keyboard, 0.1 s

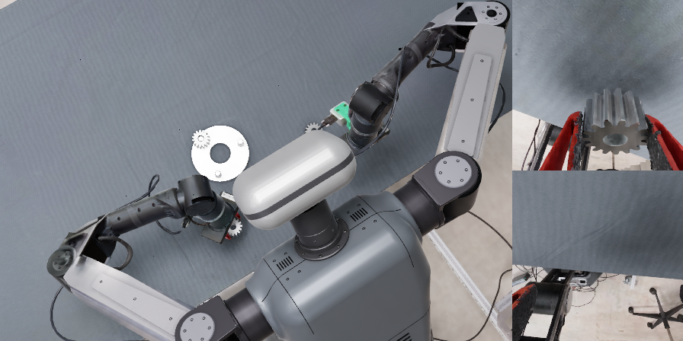R 228 1459 324, 3 98 -17, 81 7 58, 98. L -53 1548 168, 28 95 -15, 42 3 91, 42. Camera 1600, 0 98 19, 100 0 0

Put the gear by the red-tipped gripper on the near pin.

L> a4 r7 w15 x42
